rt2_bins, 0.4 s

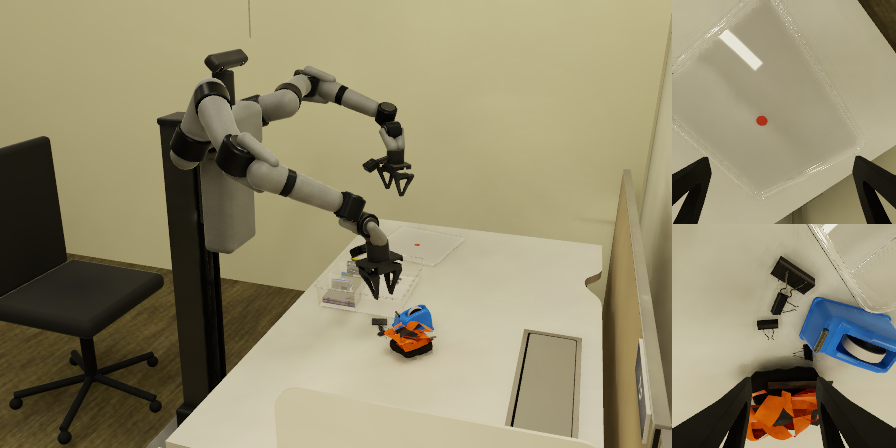R 505 -168 111, 14 0 -99, 62 78 9, 41. L 362 413 196, 0 0 -100, -71 70 0, 89. Camera 943 -1638 850, -34 88 -34, 93 36 0

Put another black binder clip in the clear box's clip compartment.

0 129 123 115 127 126 135 141 128 128 128 128 128 128 2
